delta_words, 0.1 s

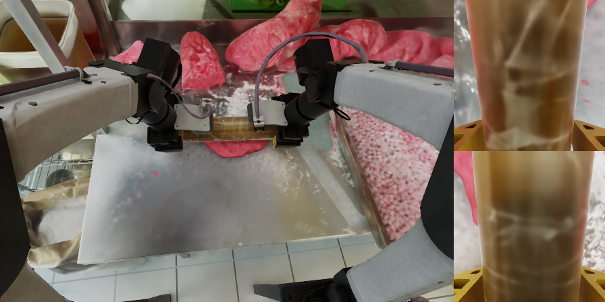R 148 509 333, -24 94 23, -8 -26 96, 58. L -92 504 316, 16 94 29, 7 28 -96, 58. Camera 561, 5 89 46, 100 -5 0

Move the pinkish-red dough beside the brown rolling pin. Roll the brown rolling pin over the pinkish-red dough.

R right 5 down 6 near 5 tipaway 11 cw 1 tipright 2 close 40 L left 2 down 14 near 12 tipaway 8 ccw 2 tipleft 2 close 40
